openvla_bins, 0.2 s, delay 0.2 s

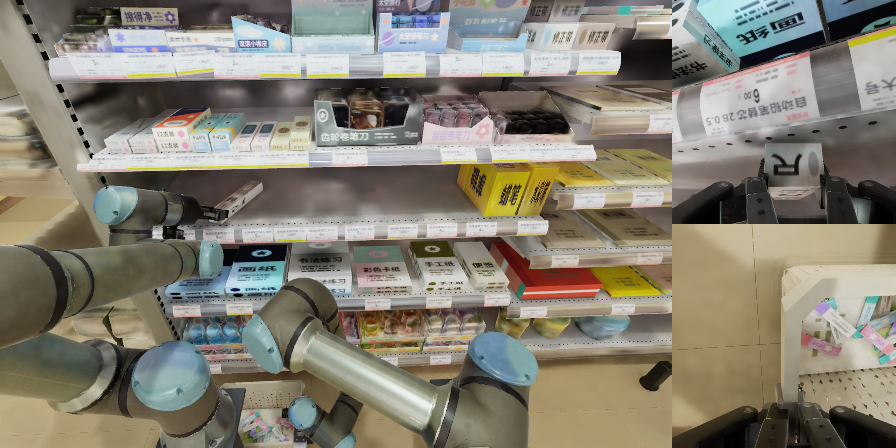R -121 656 1080, -12 53 84, -99 -8 -9, 4. L -334 -32 892, 30 1 95, -94 -19 29, 37. Camera 1316, -1 -83 -56

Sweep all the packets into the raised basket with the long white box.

128 129 130 128 128 128 1 128 128 128 128 128 128 0
